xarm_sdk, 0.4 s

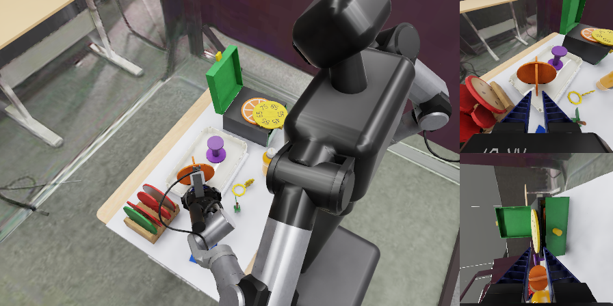R 183 -252 110, 98 -8 -18, -18 2 -98, 28. L 323 170 134, 59 -59 -54, -71 -70 -1, 25. Camera -57 585 1182, 29 -47 -84, -85 -53 0
right.set_servo_cartesian([182.9, -252.5, 110.2, -100.3, 0.1, -94.5])
right.set_gripper_position(233)
left.set_servo_cartesian([323.4, 170.4, 134.4, -179.2, -57.2, -46.0])
left.set_gripper_position(209)

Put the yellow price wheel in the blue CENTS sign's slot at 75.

right.set_servo_cartesian([206.0, -253.1, 105.5, -100.5, 0.4, -94.5])
right.set_gripper_position(234)
left.set_servo_cartesian([323.3, 170.3, 134.5, -179.2, -57.2, -46.0])
